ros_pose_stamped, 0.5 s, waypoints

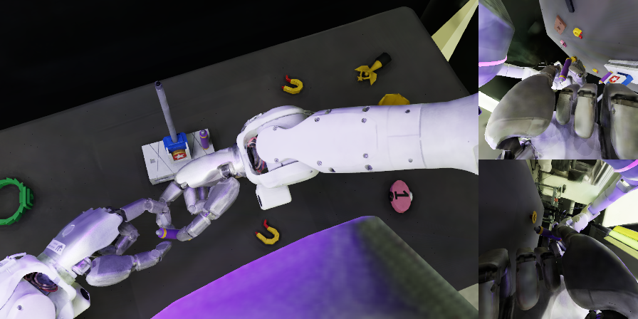R 355 66 142, -64 75 -17, -68 -45 58, 11, tips -26 -87 195, -22 -102 193, -14 -76 99, 6 -79 90, 22 -88 79. L 358 78 154, -22 -82 -53, 96 -29 5, 24, tips -44 80 195, -40 110 195, -18 73 100, 1 74 93, 22 80 85. Camera 187 29 789, 35 -14 -93, -37 -93 0
right_pose: {position: {x: 0.3548, y: 0.0660, z: 0.1422}, orientation: {x: -0.563, y: 0.519, z: 0.639, w: 0.074}}
right_gripper: {position: 0.0109}
right_thumb: {thumb_x: -0.0263, thumb_y: -0.0866, thumb_z: 0.1951}
right_index: {index_x: -0.0223, index_y: -0.1024, index_z: 0.1930}
right_middle: {middle_x: -0.0136, middle_y: -0.0764, middle_z: 0.0995}
right_ring: {ring_x: 0.0059, ring_y: -0.0790, ring_z: 0.0902}
right_little: {little_x: 0.0222, little_y: -0.0878, little_z: 0.0792}
left_pose: {position: {x: 0.3585, y: 0.0782, z: 0.1542}, orientation: {x: 0.709, y: 0.514, z: -0.374, w: 0.304}}
left_gripper: {position: 0.0236}
left_thumb: {thumb_x: -0.0435, thumb_y: 0.0799, thumb_z: 0.1952}
left_index: {index_x: -0.0401, index_y: 0.1103, index_z: 0.1945}
left_middle: {middle_x: -0.0183, middle_y: 0.0733, middle_z: 0.0999}
left_ring: {ring_x: 0.0010, ring_y: 0.0742, ring_z: 0.0930}
left_little: {little_x: 0.0216, little_y: 0.0803, little_z: 0.0853}

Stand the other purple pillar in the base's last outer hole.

right_pose: {position: {x: 0.3547, y: 0.0660, z: 0.1423}, orientation: {x: -0.563, y: 0.520, z: 0.639, w: 0.074}}
right_gripper: {position: 0.0000}
right_index: {index_x: -0.0223, index_y: -0.1023, index_z: 0.1929}
left_pose: {position: {x: 0.3568, y: 0.0734, z: 0.1517}, orientation: {x: 0.710, y: 0.515, z: -0.373, w: 0.302}}
left_gripper: {position: 0.0000}
left_thumb: {thumb_x: -0.0406, thumb_y: 0.0853, thumb_z: 0.1928}
left_index: {index_x: -0.0384, index_y: 0.1052, index_z: 0.1921}
left_ring: {ring_x: 0.0011, ring_y: 0.0741, ring_z: 0.0931}
